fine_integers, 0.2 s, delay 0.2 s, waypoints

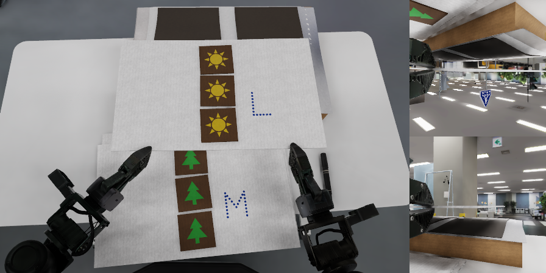R 421 -236 135, 97 25 -1, -1 -1 -100, 3. L 408 119 134, 76 -65 -1, 1 -1 100, 3. Camera 168 -16 867, 36 0 -93, 1 -100 1
42069,-23602,13483,-13282,10213,-10178,298,40791,11927,13352,14737,6784,6748,291

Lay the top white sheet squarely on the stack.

47079,-24549,13983,-13207,10089,-10140,0,45806,10479,13852,14717,6760,6765,0
